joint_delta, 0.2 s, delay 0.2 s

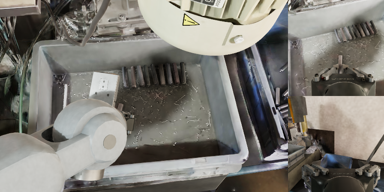R joints -131 51 121 121 65 -34 -55, 304 -452 290, 88 38 -28, 39 -92 0, 102. L joints 122 22 -70 -124 -132 28 -46, 469 249 39, 49 -6 -87, -19 -98 -3, 11. Camera 159 194 730, 46 -1 -89, -2 -100 0

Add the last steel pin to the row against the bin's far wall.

L551662462599369390412490
